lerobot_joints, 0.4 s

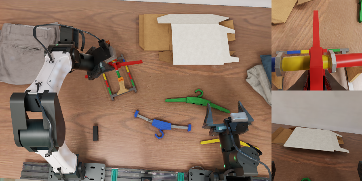R joints 4 0 1 -5 -2 -5, 237 -229 196, 99 9 -7, 10 -99 9, 94. L joints 3 108 73 -44 46 67, 382 154 122, 19 -70 -69, -94 -33 8, 16. Camera 48 39 921, 29 2 -96, 6 -100 0
{"right_j1.pos": 4.5, "right_j2.pos": 0.0, "right_j3.pos": 1.1, "right_j4.pos": -5.4, "right_j5.pos": -2.3, "right_j6.pos": -5.3, "right_grip.pos": 100, "left_j1.pos": 3.1, "left_j2.pos": 107.7, "left_j3.pos": 73.2, "left_j4.pos": -43.7, "left_j5.pos": 45.9, "left_j6.pos": 67.0, "left_grip.pos": 17}

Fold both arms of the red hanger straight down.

{"right_j1.pos": 4.5, "right_j2.pos": 0.0, "right_j3.pos": 1.1, "right_j4.pos": -5.4, "right_j5.pos": -2.3, "right_j6.pos": -5.3, "right_grip.pos": 100, "left_j1.pos": 16.8, "left_j2.pos": 105.6, "left_j3.pos": 79.5, "left_j4.pos": -62.5, "left_j5.pos": 47.4, "left_j6.pos": 87.7, "left_grip.pos": 0}
